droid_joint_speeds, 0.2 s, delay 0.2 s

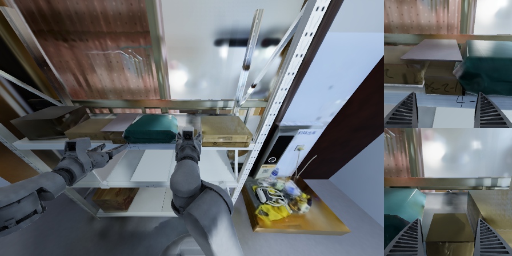R joints -63 9 -54 -141 -10 -58 -46, 511 39 508, 97 0 -23, 0 -100 0, 96. L joints 116 40 -51 -146 -67 22 17, 473 422 461, 94 5 -34, 5 -100 0, 103. Base. Camera 55 26 838, 84 0 -54, 0 -100 1

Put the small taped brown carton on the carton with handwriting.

[-0.08, 0.03, -0.03, -0.02, -0.10, 0.00, 0.07, 0.19, 0.00, 0.00, 0.00, 0.00, 0.00, 0.00, 0.00, 0.12, 0.000, 0.000, 0.00]
